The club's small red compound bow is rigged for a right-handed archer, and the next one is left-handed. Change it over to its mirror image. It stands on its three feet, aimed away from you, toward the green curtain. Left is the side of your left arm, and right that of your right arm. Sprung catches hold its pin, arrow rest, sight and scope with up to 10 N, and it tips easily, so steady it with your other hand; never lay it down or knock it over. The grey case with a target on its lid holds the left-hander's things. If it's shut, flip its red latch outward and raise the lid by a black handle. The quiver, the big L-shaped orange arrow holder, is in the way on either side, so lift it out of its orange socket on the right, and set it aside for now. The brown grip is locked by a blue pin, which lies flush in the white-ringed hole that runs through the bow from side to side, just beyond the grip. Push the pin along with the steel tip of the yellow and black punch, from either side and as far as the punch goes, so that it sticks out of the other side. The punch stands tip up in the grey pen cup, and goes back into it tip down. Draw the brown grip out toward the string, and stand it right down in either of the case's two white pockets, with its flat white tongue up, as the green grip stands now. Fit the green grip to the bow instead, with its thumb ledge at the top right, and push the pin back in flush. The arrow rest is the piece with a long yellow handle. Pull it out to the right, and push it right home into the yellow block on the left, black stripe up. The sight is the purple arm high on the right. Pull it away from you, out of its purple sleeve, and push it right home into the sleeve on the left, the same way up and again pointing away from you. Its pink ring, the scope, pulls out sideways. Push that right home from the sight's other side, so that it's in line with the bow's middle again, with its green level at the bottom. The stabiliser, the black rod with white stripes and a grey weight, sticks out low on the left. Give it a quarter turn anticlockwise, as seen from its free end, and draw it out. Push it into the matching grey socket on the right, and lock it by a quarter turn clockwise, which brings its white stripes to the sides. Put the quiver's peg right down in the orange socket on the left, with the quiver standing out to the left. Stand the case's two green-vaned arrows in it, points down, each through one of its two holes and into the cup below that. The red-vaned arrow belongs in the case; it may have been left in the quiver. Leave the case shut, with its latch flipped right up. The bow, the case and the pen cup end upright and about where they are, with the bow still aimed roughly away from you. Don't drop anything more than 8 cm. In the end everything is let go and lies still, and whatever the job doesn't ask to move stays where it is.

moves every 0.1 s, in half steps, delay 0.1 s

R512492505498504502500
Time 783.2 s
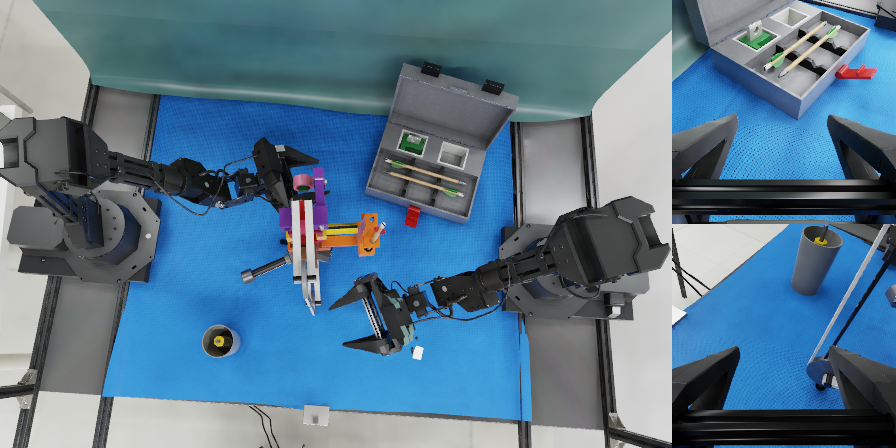C576 R504736261409534475466478591067 L499735340591531527530495405067

R523484508496508504500
R541466519493514511500
R554450524491518517500
R548452523491516517500
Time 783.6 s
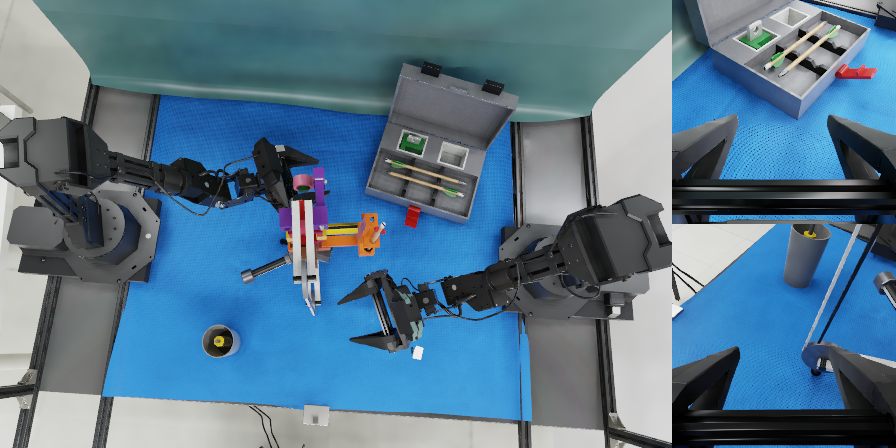C576 R509735264407532480472479594067 L499735340591531527530495405067

R546456529491518515500
R551456538491520517500
R551454540491520517500
R556448552489524519460
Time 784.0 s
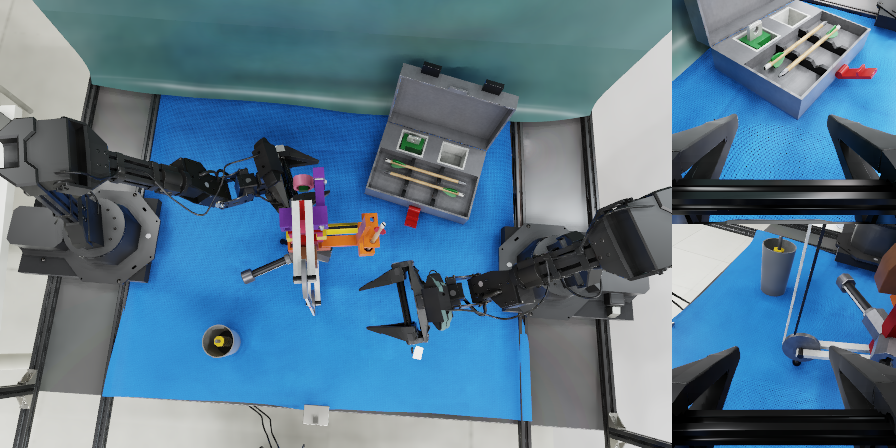C576 R518728270403523490485482597067 L499735340591531527530495405067

R561440566487526521460
R553428572486528523471
R543422573486528525490
R528414576488530525500
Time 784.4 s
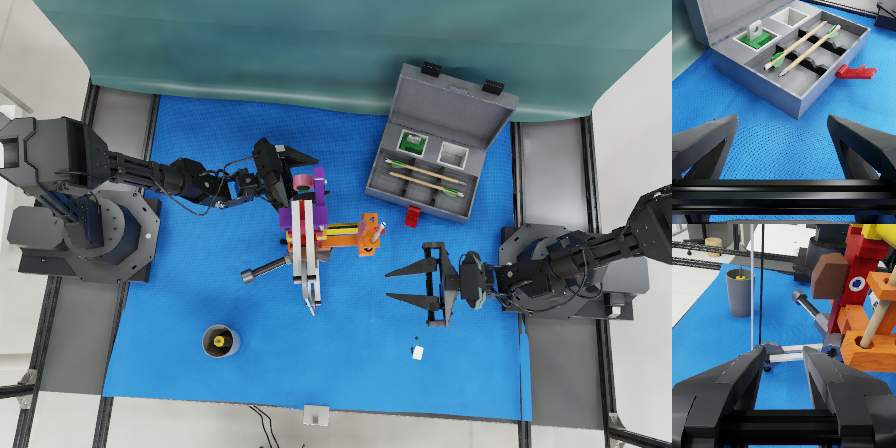C576 R527717281401511503502489599026 L499735340591531527530495405067

R516410577488530527500
R507426564490524523500
R504440552493518519500
R498460530497512510500
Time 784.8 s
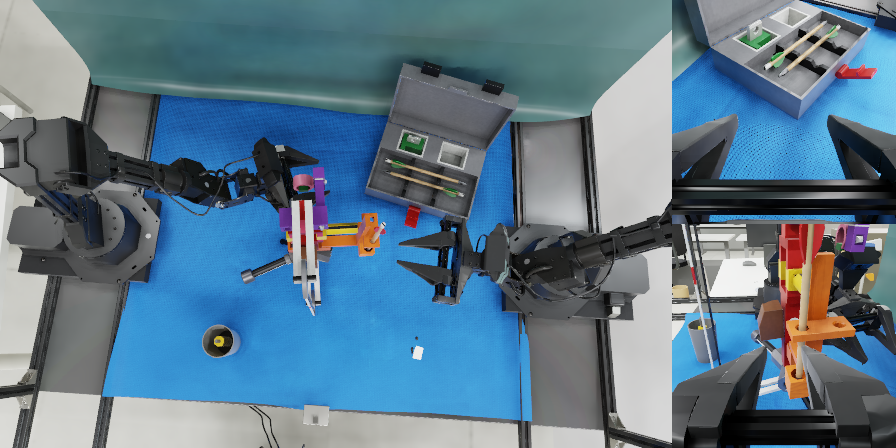C576 R531704293402497518519498598025 L499735340591532527530495405067

R495474512498506506500
R492486503
R492488499
R492490499
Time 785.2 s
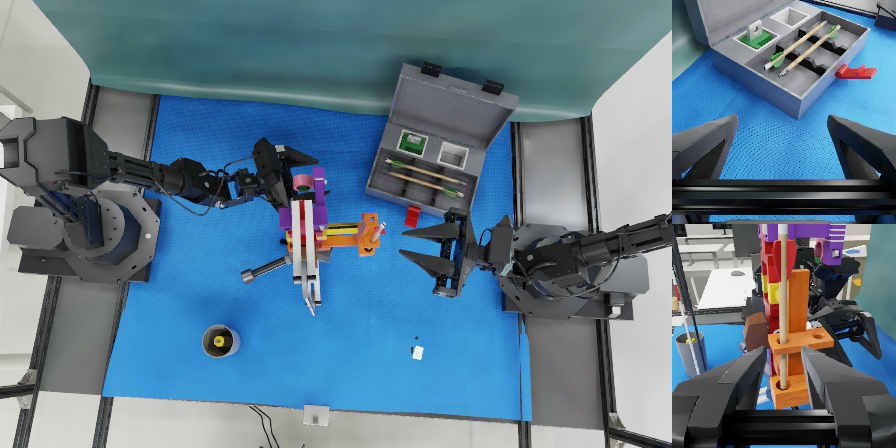C576 R531701296403495522522500597025 L499735340591532527530495405067

R492490499
R494492498
R496496500
hold
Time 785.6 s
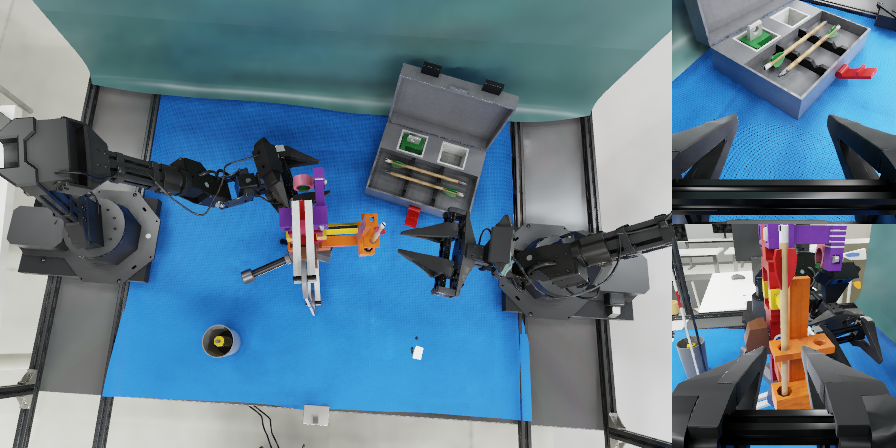C576 R531700295403494523523500597025 L499735340591532527530495405067

hold
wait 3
R488498503
R476496504
R466496506
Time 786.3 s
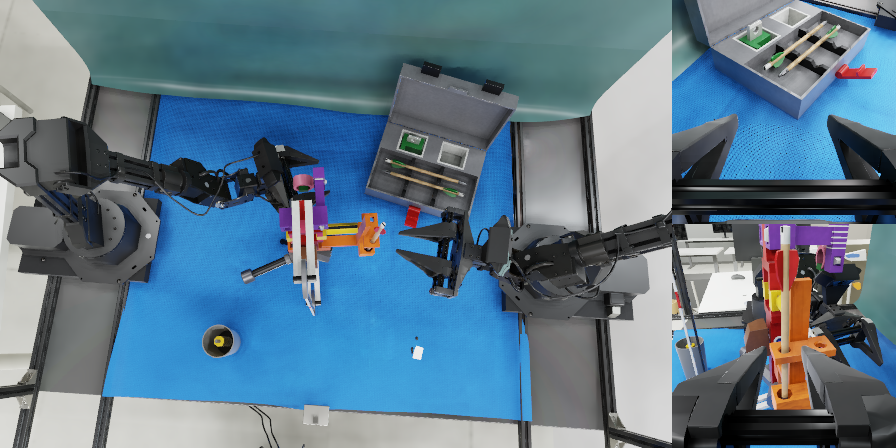C576 R529700296403494522523499597025 L499735340591532527530495405067

R466496506496500500500
R470496506
R476496506
R484498503
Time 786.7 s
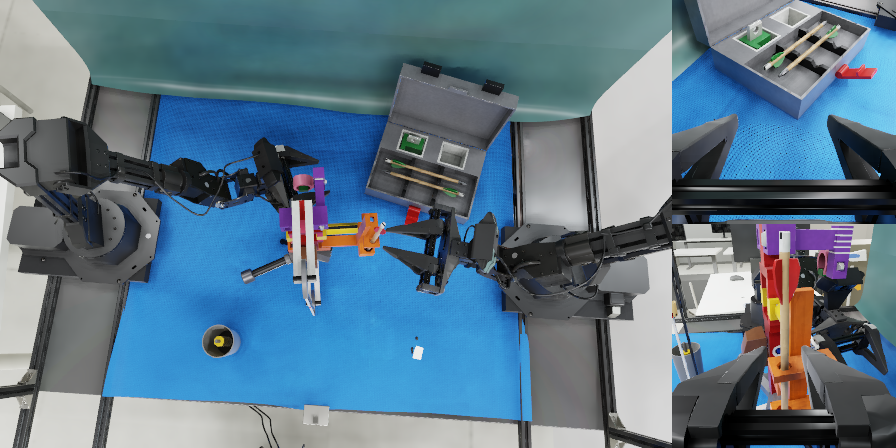C576 R524699297403494523523499597025 L499735340591532527530495405067

R486498503
R486498501
R484496503
R484498503
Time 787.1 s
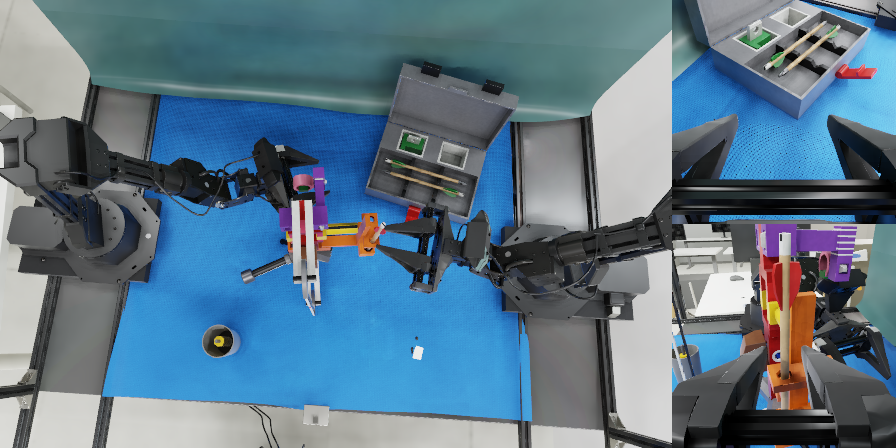C576 R521699297403494523523499597025 L499735340591532527530495405067

R490498503
R496498502
hold
hold
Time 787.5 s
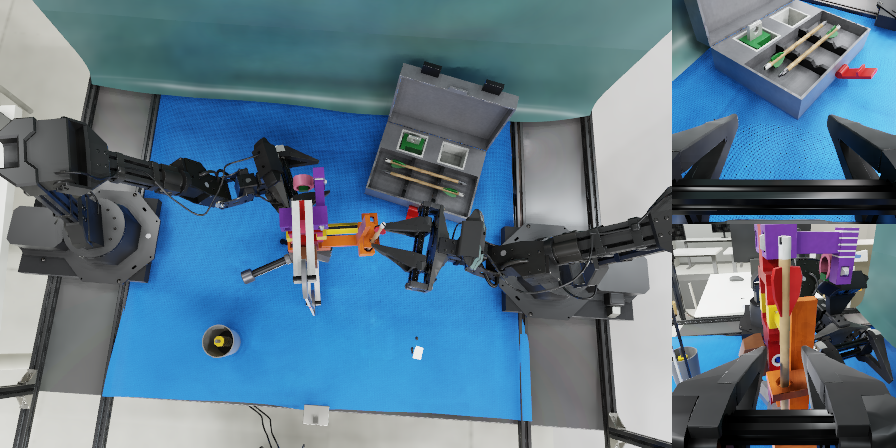C576 R519699298403494523523499597025 L499735340591532527530495405067

hold
R500498500496498502475
R500498500498500502475
R500500500500500502488
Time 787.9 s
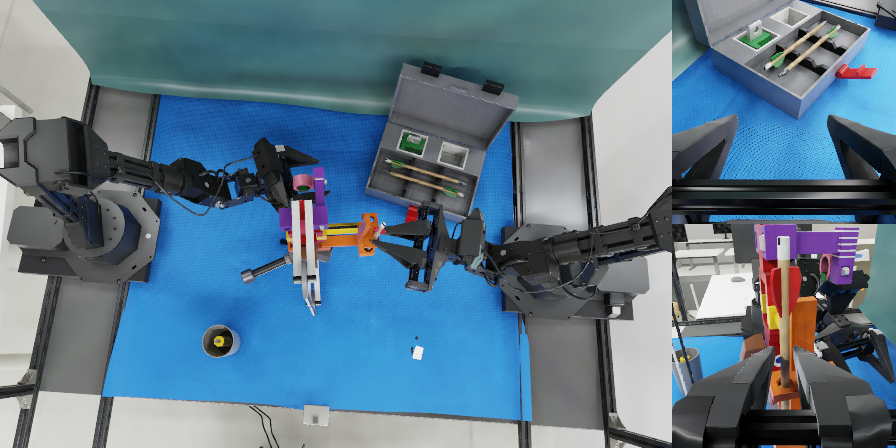C576 R519699298403494522522501598009 L499735340591532527530495405067

hold
hold
hold
hold
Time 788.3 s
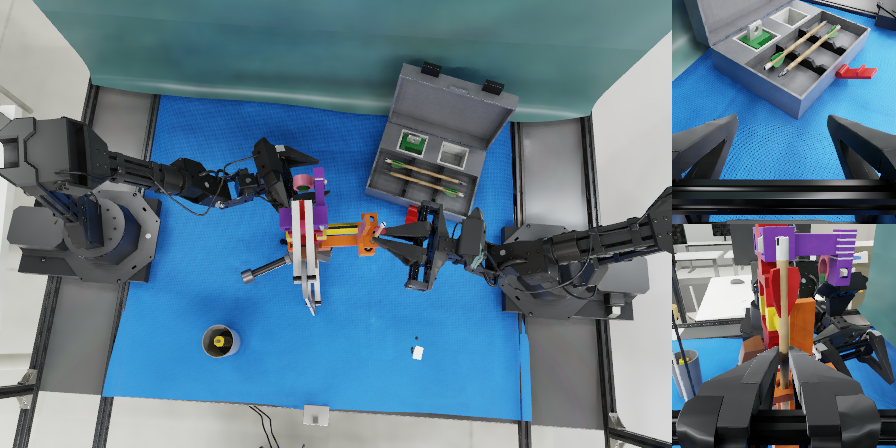C576 R519698298403493522523501597005 L499735340591532527530495405067

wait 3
R502494500
R502490500
R502482500
R502478500
R500476500
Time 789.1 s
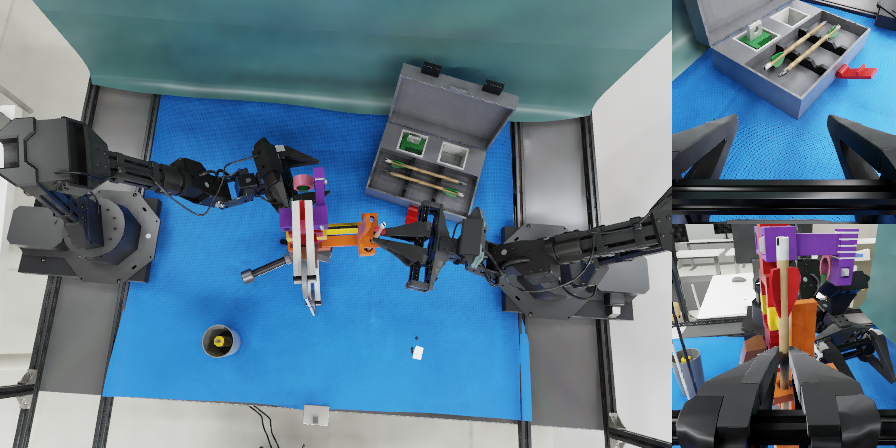C576 R519698298403494522522501598005 L499735340591532527530495405067

R500474502
R500472502
R502472502
R502472502
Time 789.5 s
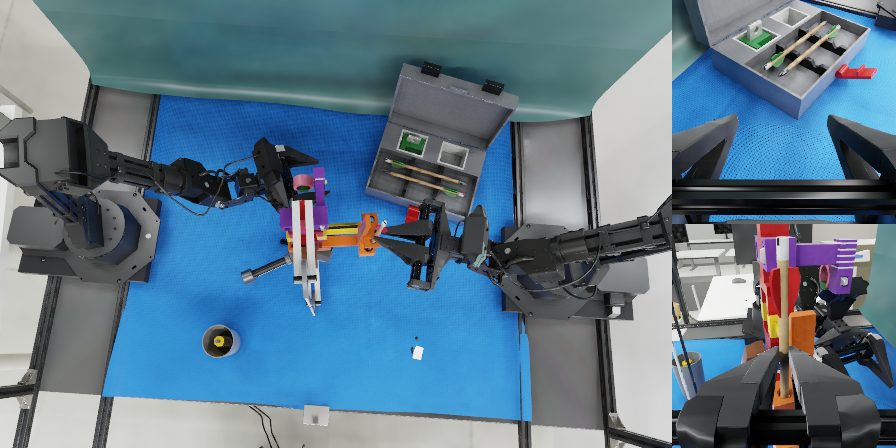C576 R520695298403494522522501598005 L499735340591532527530495405067

R502474502
R500474502
R500472502
R500472502
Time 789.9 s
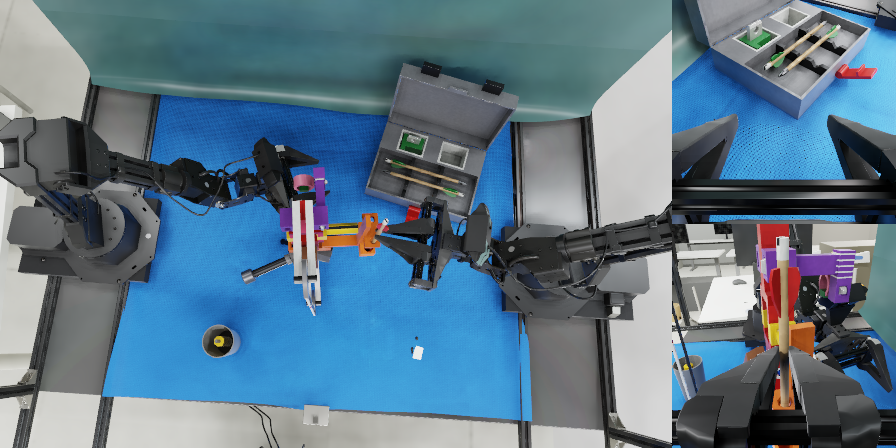C576 R520693298403494522522501598005 L499735340591532527530495405067

R502472502
R500474502
R500474502
R500472502
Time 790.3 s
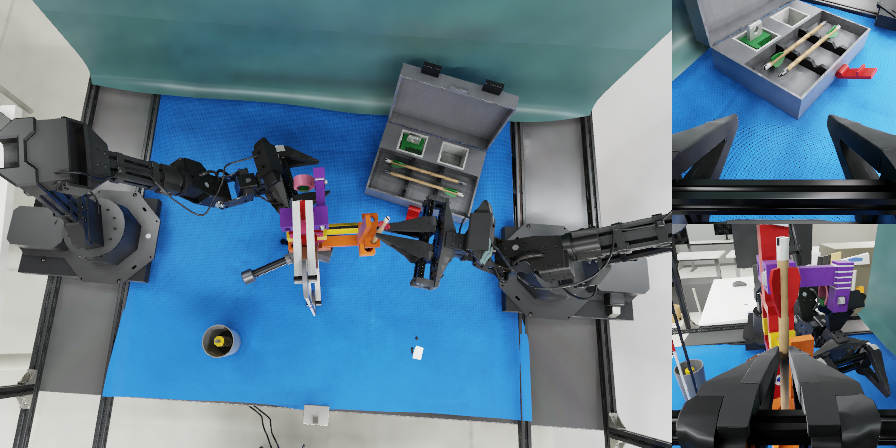C576 R520690298403494522522501598005 L499735340591532527530495405067

R502472502
R502472502
R500474502
R500472502
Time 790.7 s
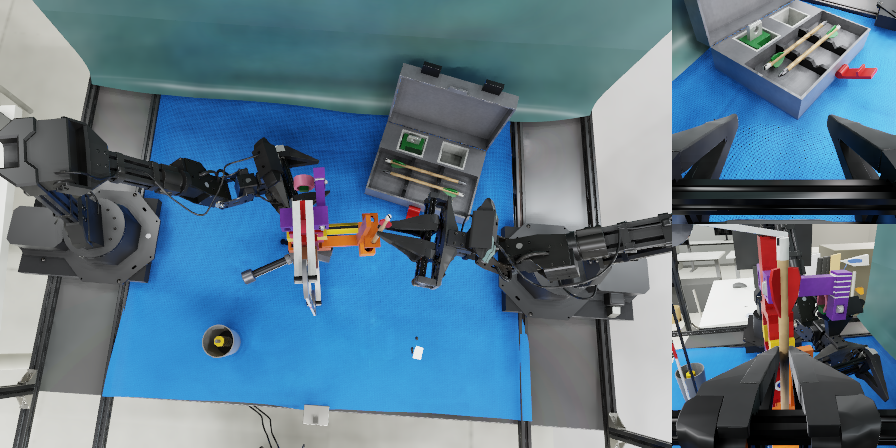C576 R520687298403494522522501598005 L499735340591532527530495405067

R502472502
R502472502
R502470502
R500472502
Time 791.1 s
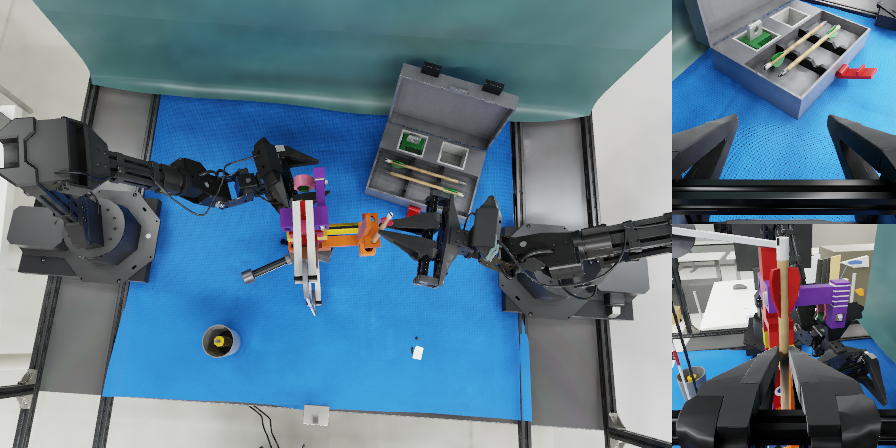C576 R520684298403494522522501598005 L499735340591532527530495405067

R500474502
R500472502
R500472502
R500470502
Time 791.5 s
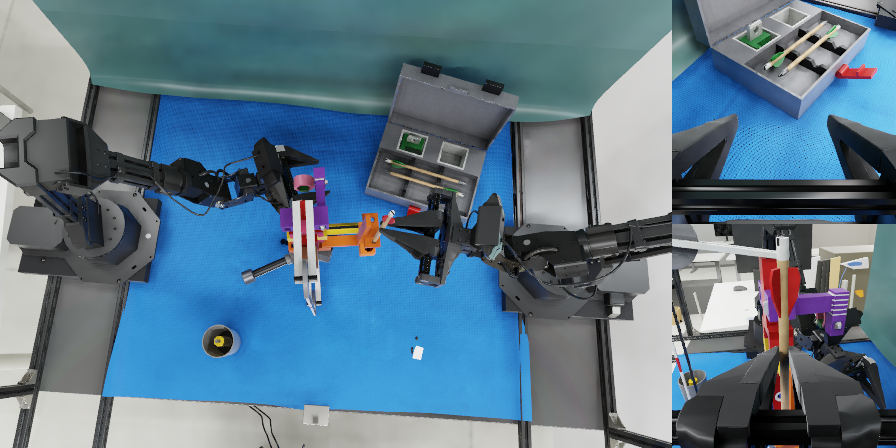C576 R521682298403494522522501598005 L499735340591532527530495405067

R500474502
R500474502
R502474502
R502472502
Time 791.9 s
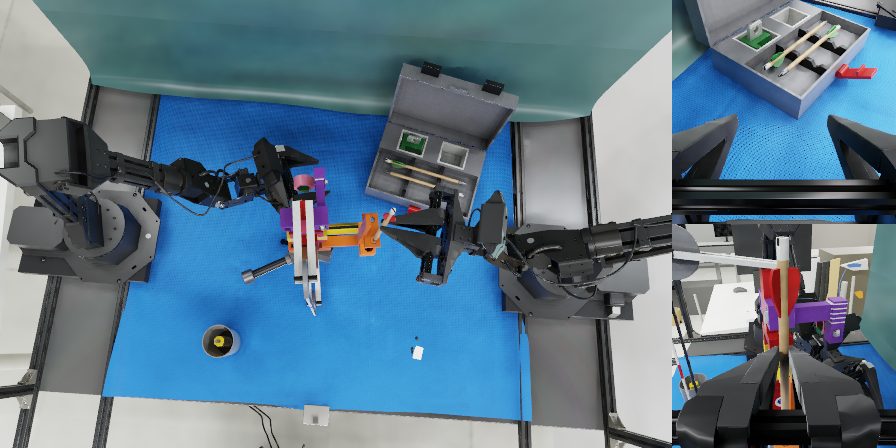C576 R521679298403494522522501598005 L499735340591532527530495405067

R502470502
R500474502
R500478502
R500486502
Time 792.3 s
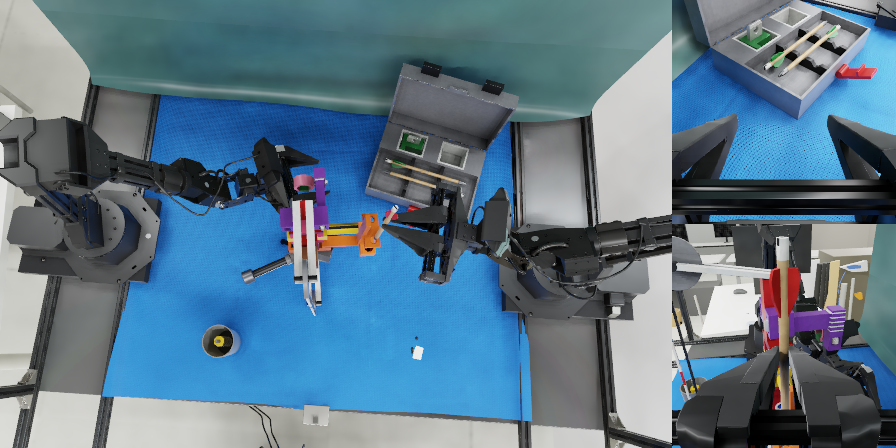C576 R521676298403494522522501598005 L499735340591532527530495405067

R500488502
R500488500
R500488502
R500492502
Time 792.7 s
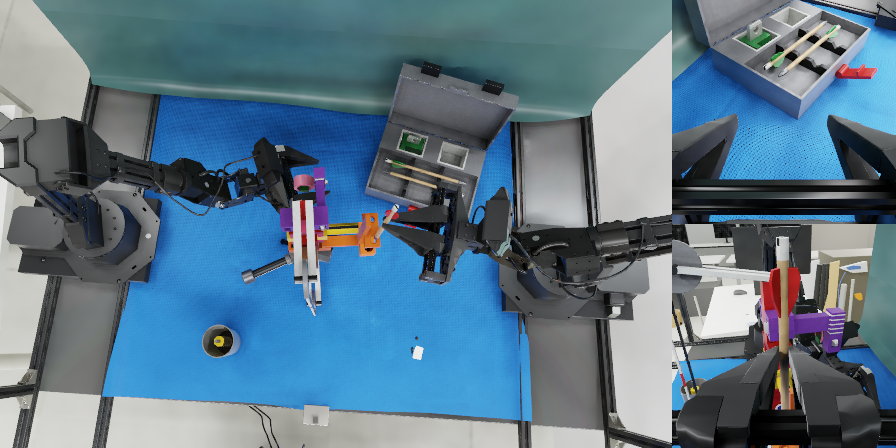C576 R521675298403494522522501598005 L499735340591532527530495405067

R500496500
R498496502
hold
hold
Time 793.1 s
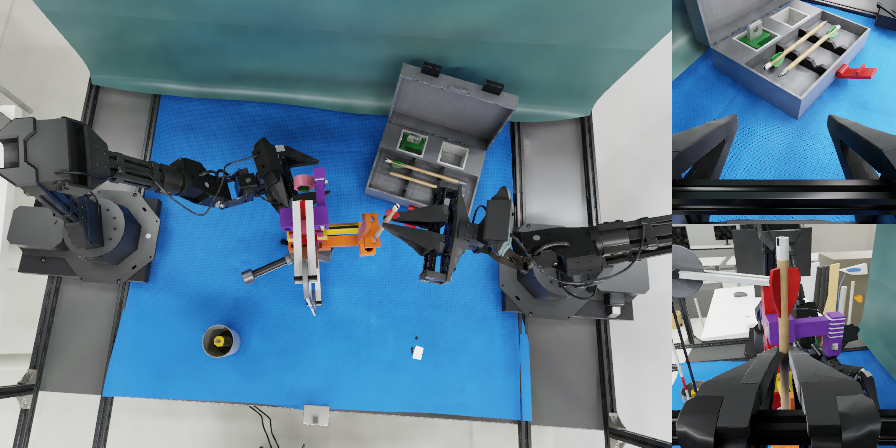C576 R521674298403493522522501598005 L499735340591532527530495405067

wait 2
R512498501498500494496
R526492500495496490496
R527494506489490481496
R521504515484484473496
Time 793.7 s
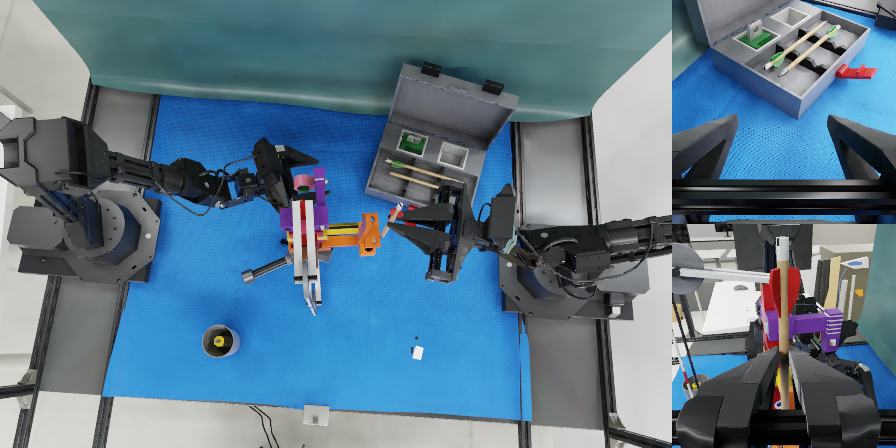C576 R523674298402498520520501598005 L499735340591532527530495405067

R518534525485488463496
R518560531489490457496
R516574531491496457496
R516576531491500459496
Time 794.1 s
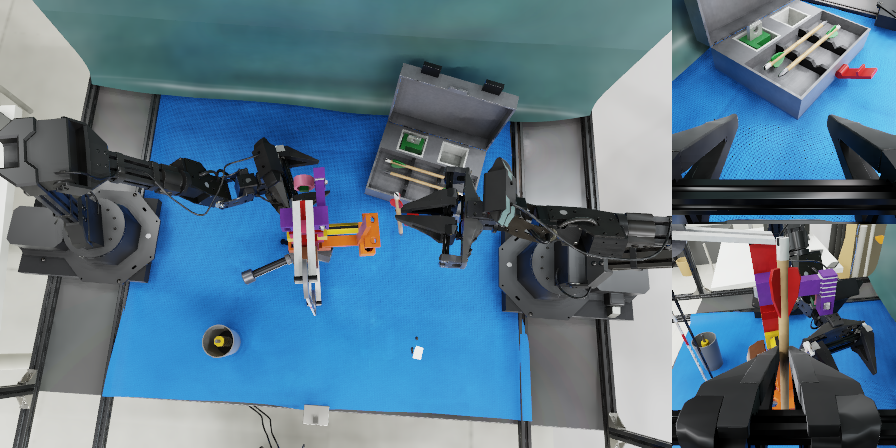C576 R527680303403521514515505599005 L499735340591532527530495405067

R510556521494502470496
R510558523496504470496
R510568529493506464496
R508552523494506472496
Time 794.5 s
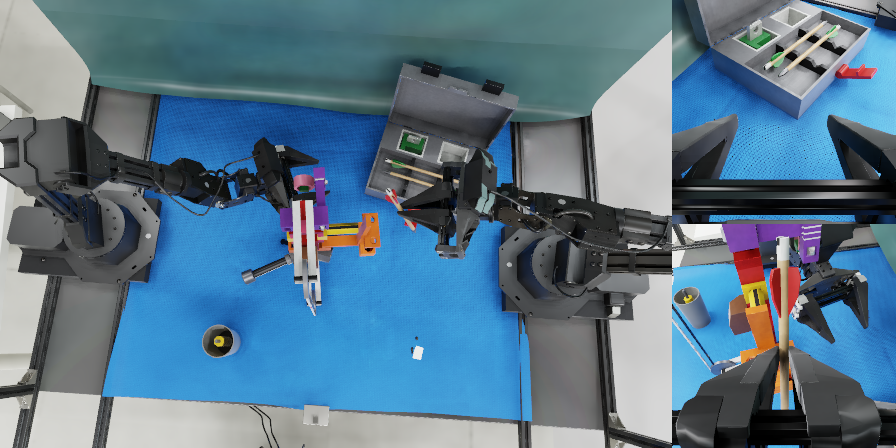C576 R529691307410541514517505598005 L499735340591532527530495405067

R510552525494506470496
R512560525494506466496
R514570533491508459496
R516570533491508457496
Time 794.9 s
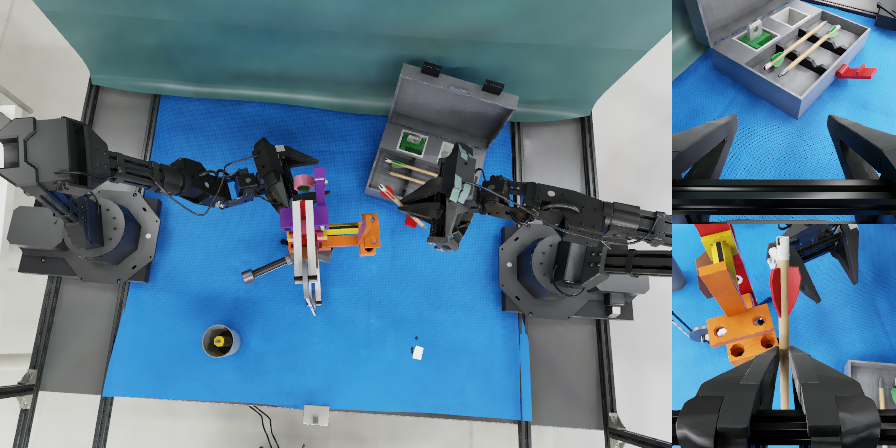C576 R531701312420558515522504597005 L499735340591532527530495405067

R516566531491506455496
R516566529489504455496
R516564527489502457496
R518566529487502457496
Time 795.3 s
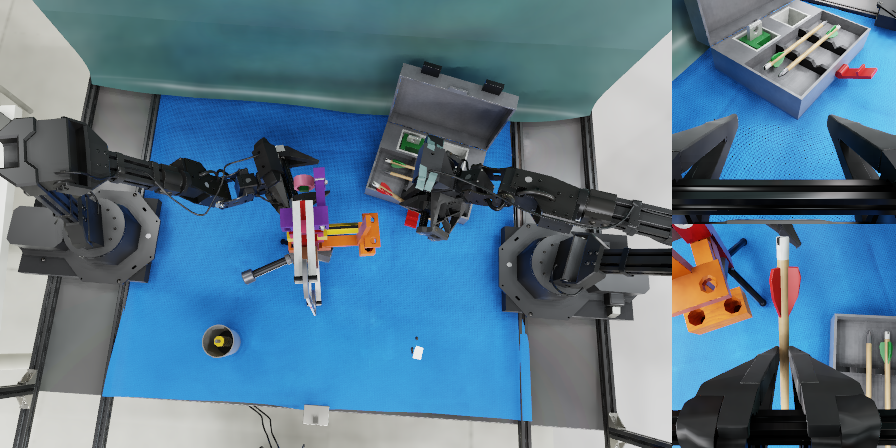C576 R533713318440579514525503597005 L499735340591532527530495405067

R518570531487502457496
R520574533489502455496
R514550523492500471496
R516548525494500474496
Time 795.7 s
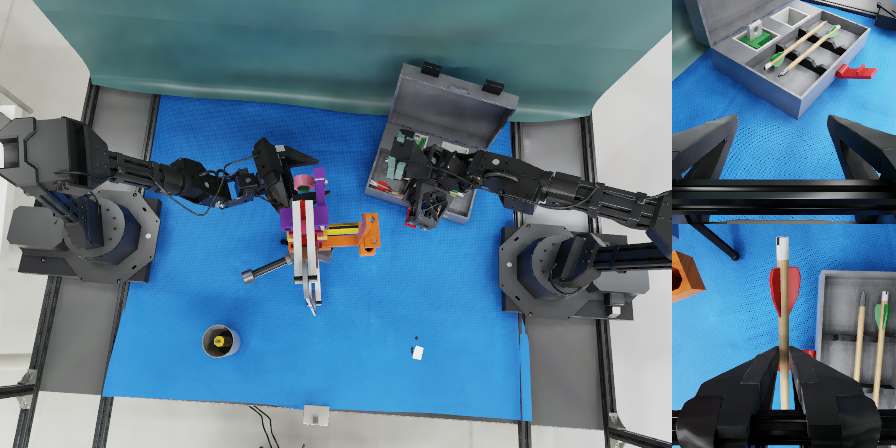C576 R536725323462592508527503596005 L499735340591532527530495405067

R518554529494502472496
R520556529494502472496
R522554528494502472496
R524552528496502474496
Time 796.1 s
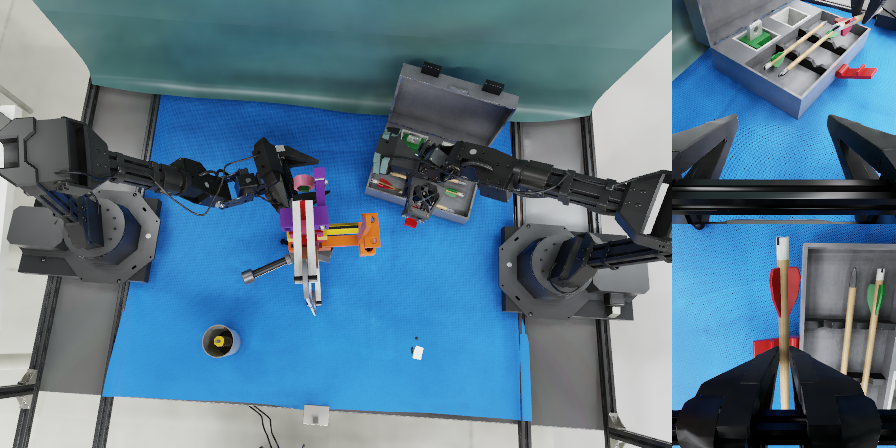C576 R539734328478597505528501596005 L499735340591532527530495405067

R524548526496500478496
R520538521497502482496
R513526513497500488496
R513522509497500490496
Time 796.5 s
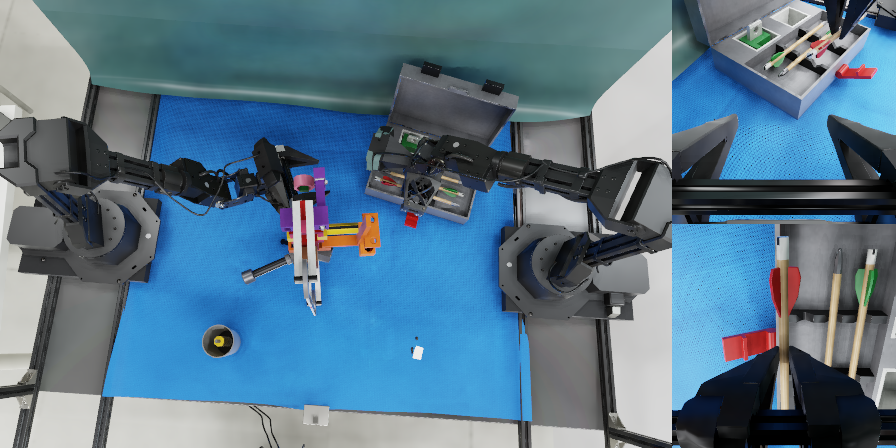C576 R542742333491599503529500596005 L499735340591532527530495405067

R513518509497502492496
R513516507497502492496
R510514505499500492496
R508512505500500494496
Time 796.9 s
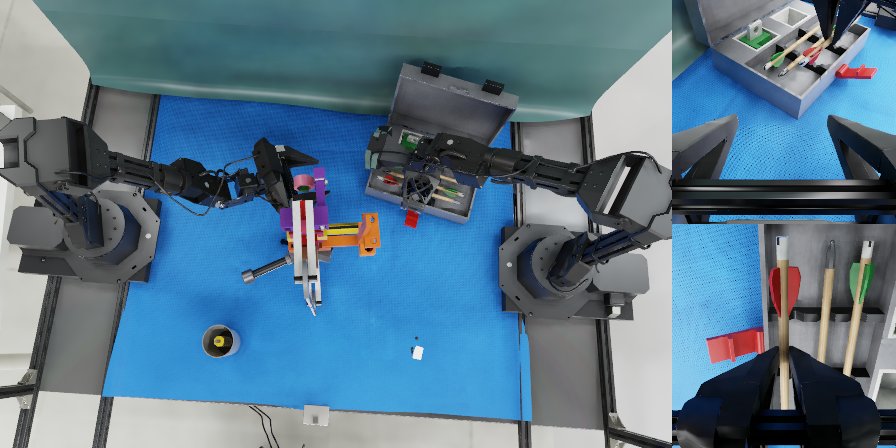C576 R544746335496600502529499596005 L499735340591532527530495405067

R508512505500500494496
R510512505498502494496
R510508503
R506504502
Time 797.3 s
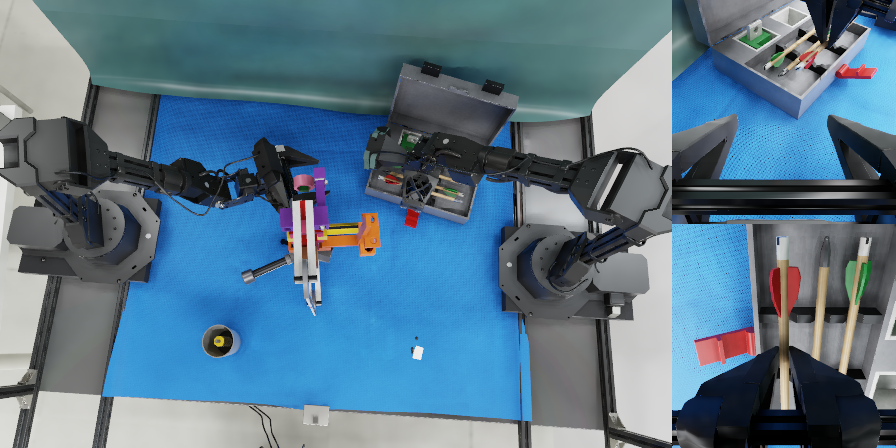C576 R545748336499600502529498596005 L499735340591532527530495405067

hold
R504500496
R504500498
R502498496
R504500496
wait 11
R500504500
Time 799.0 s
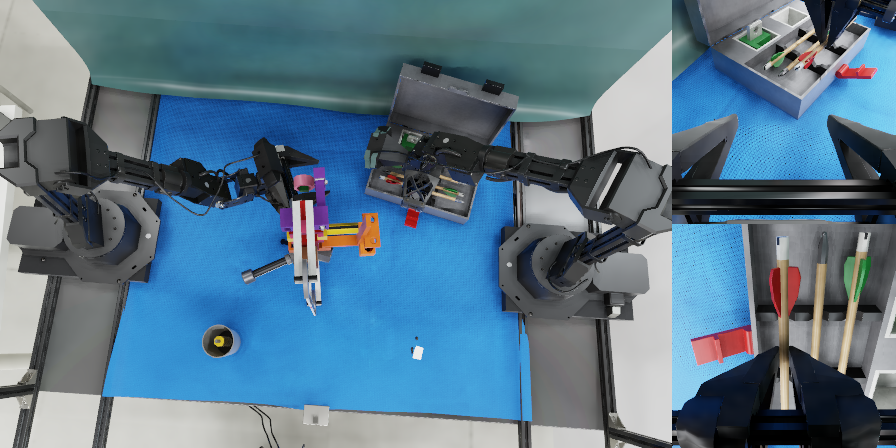C576 R546748336500600502530499595005 L499735340591532527530495405067

R500508500
R502512498500500498496
R504516496
R504520498
R504522498
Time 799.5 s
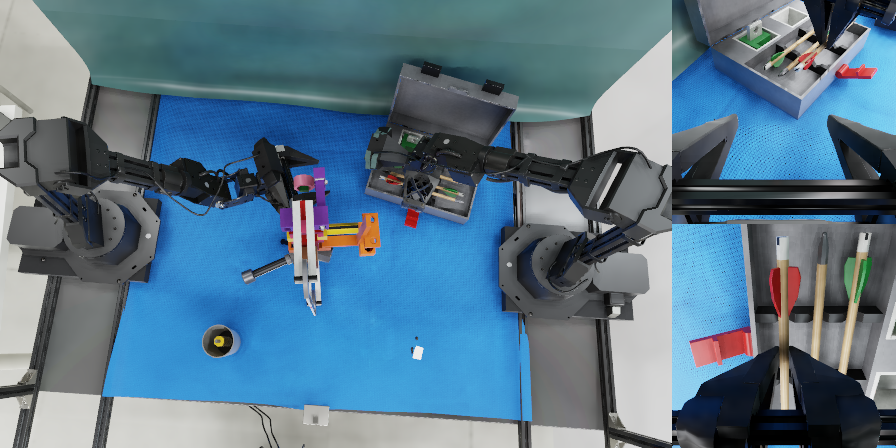C576 R546749336499600502530498595005 L499735340591532527530495405067

R502526498
R504526496
R504526496
R502526496
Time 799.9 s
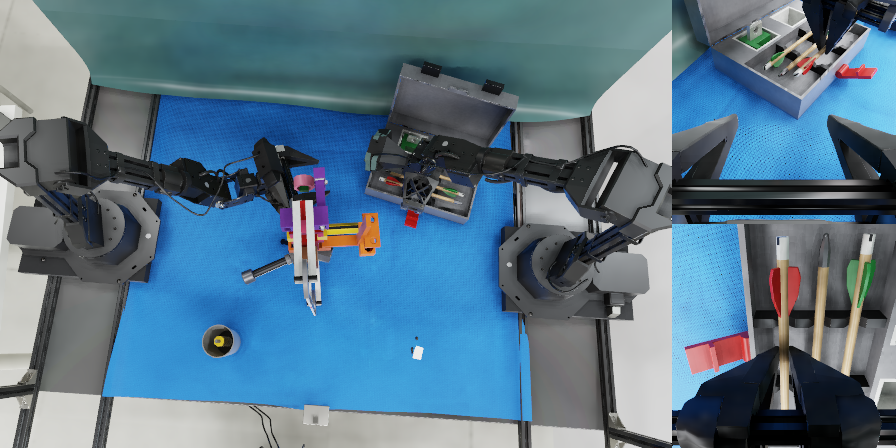C576 R546751336499600502530498595005 L499735340591532527530495405067

R502528498
R502528498
R504522498
R504516496
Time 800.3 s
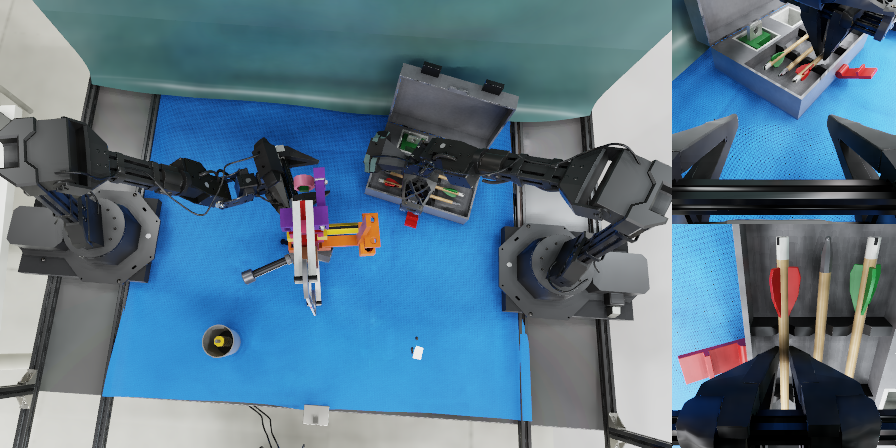C576 R546754336499600502530498595005 L499735340591532527530495405067

R504512496
R504512496
R504510498
R504510498
R502508498
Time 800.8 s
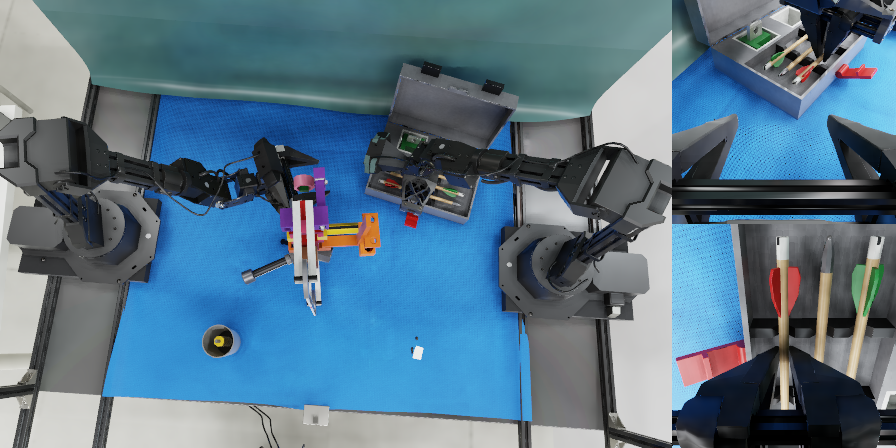C576 R546755336499600502530498595005 L499735340591532527530495405067

R502504498
hold
hold
hold
R500502500500500498518 L496496496
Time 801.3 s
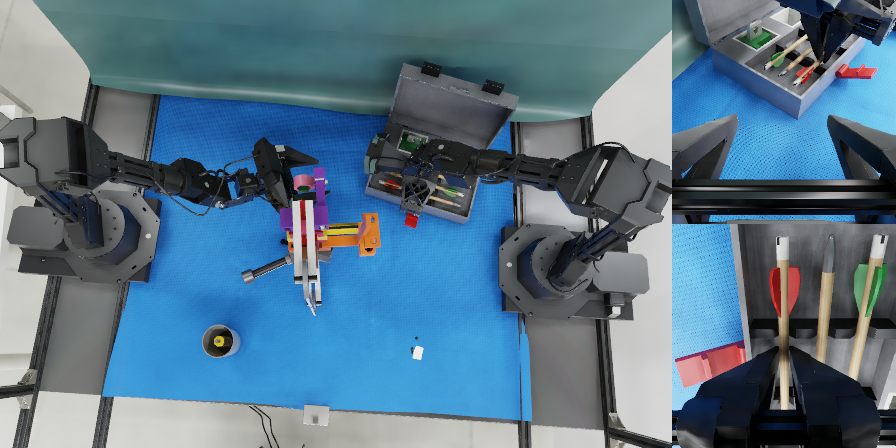C576 R546756336500600502530498595005 L499735340591532527530495405067

R500502500500500498518 L489494493504502500500
R498500500500500500513 L481486487506504500500
R496496500 L477472484508504497500
R496496500 L472460480510504495500
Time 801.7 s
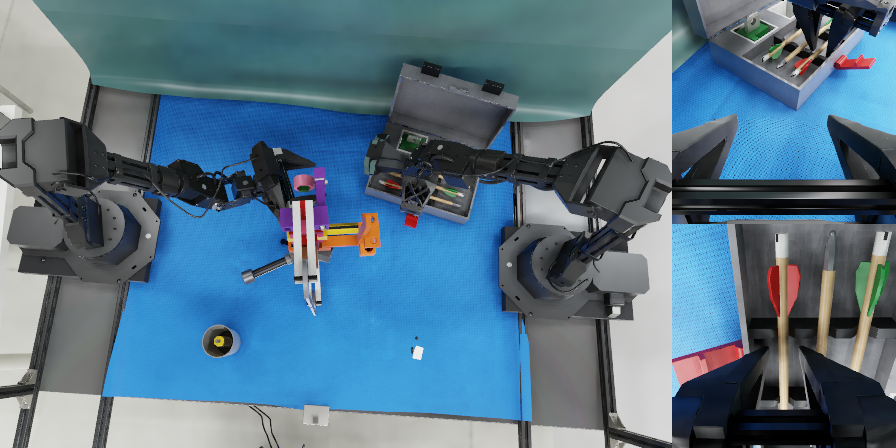C576 R546756336501600501530498595021 L497736338591533526528497404067

R496496500 L470460474510506495500
R496480500 L468458468508506493485
R496462500 L466456468508506493485
R494434496 L465456464507506491492
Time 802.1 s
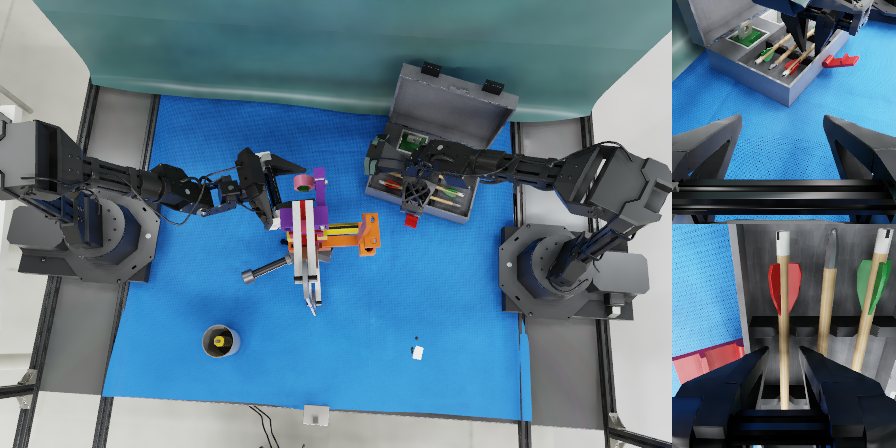C576 R547756335502600501530499595021 L492731334592531524525501403057

R488416497502498506500 L465456464505506492500
R481410485503492510500 L471460464503506492500
R474414474501488512500 L475464466503504492500
R474426472501488510500 L480472473501502492500
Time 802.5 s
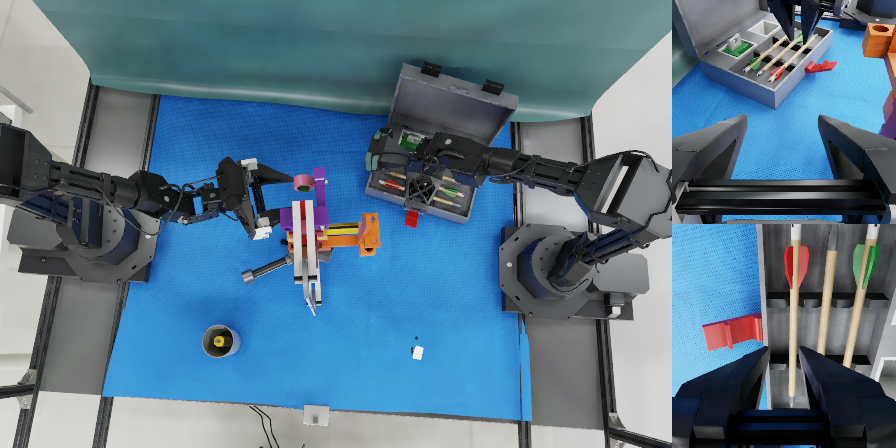C576 R546744333501600500528500596021 L486725327594527521522502402052

R472428470501486510500 L482476475502504494500
R468426468501484510500 L484474477504504494500
R463420465501484510500 L484474475504504494500
R472442476503488508500 L489480481502502494500
